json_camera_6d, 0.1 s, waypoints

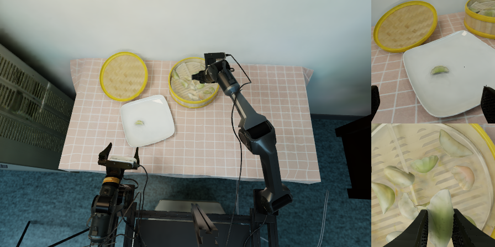R 88 -209 912, -13 -8 99, 99 -9 13, 22. L -248 100 788, 5 -76 65, 98 16 10, 99. Camera 917, 0 -32 -95
{"right": {"position": [0.088, -0.209, 0.912], "rotation": [-0.073, -0.993, -0.095, 0.988, -0.085, 0.126], "gripper": 0.022}, "left": {"position": [-0.248, 0.100, 0.788], "rotation": [0.181, -0.635, -0.751, 0.982, 0.158, 0.103], "gripper": 0.099}}

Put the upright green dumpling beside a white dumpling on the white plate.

{"right": {"position": [0.078, -0.201, 0.904], "rotation": [-0.067, -0.994, -0.090, 0.989, -0.078, 0.123], "gripper": 0.017}, "left": {"position": [-0.248, 0.100, 0.788], "rotation": [0.180, -0.635, -0.751, 0.982, 0.158, 0.102], "gripper": 0.099}}
